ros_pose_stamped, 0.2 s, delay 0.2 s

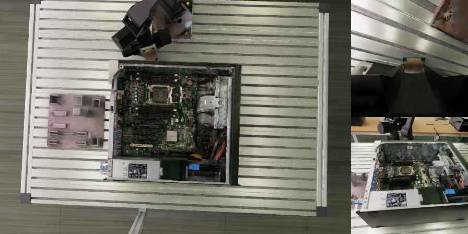R 152 -101 43, 34 9 -94, -23 97 1, 42. Camera 467 -20 1399, -5 0 -100, 6 100 0
pose: {position: {x: 0.1525, y: -0.1012, z: 0.0428}, orientation: {x: -0.114, y: 0.977, z: 0.027, w: 0.177}}
gripper: {position: 0.0419}

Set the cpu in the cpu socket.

pose: {position: {x: 0.1532, y: -0.1019, z: 0.0565}, orientation: {x: -0.114, y: 0.977, z: 0.024, w: 0.178}}
gripper: {position: 0.0357}
